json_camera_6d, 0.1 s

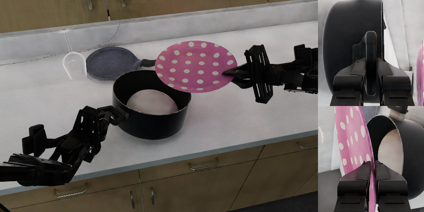R 183 -85 721, -66 -16 74, 37 78 50, 4. L -137 29 702, 27 -49 83, 23 -81 -55, 12. Camera 709, 0 -66 -75
{"right": {"position": [0.183, -0.085, 0.721], "rotation": [0.654, -0.604, 0.455, 0.373, 0.782, 0.500], "gripper": 0.004}, "left": {"position": [-0.137, 0.029, 0.702], "rotation": [-0.936, -0.336, 0.102, 0.230, -0.806, -0.546], "gripper": 0.012}}

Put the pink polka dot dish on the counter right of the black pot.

{"right": {"position": [0.226, -0.076, 0.728], "rotation": [0.706, -0.558, 0.435, 0.339, 0.806, 0.485], "gripper": 0.000}, "left": {"position": [-0.151, 0.051, 0.721], "rotation": [-0.925, -0.354, 0.142, 0.217, -0.794, -0.567], "gripper": 0.000}}
